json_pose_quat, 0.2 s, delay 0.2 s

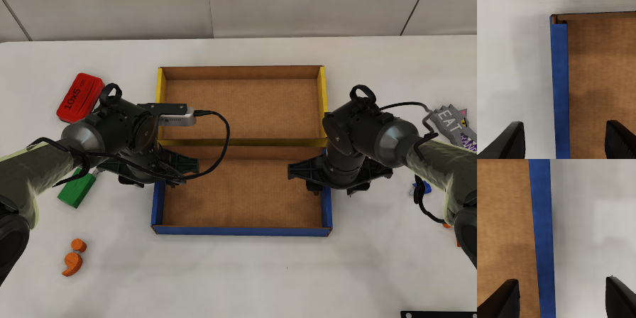R 282 -158 60, -3 -3 -100, -1 -100 3, 49. L 296 149 64, 2 0 -100, -3 -100 0, 50. Camera -9 -11 857, 40 2 -92, 0 -100 -2
{"right": {"position": [0.282, -0.158, 0.060], "rotation": [0.014, 1.000, -0.004, -0.016], "gripper": 0.049}, "left": {"position": [0.296, 0.149, 0.064], "rotation": [0.001, -1.000, 0.015, -0.010], "gripper": 0.050}}

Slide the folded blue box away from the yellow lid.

{"right": {"position": [0.288, -0.151, 0.048], "rotation": [0.004, 1.000, -0.007, -0.002], "gripper": 0.050}, "left": {"position": [0.294, 0.151, 0.049], "rotation": [0.002, -1.000, 0.010, -0.002]}}
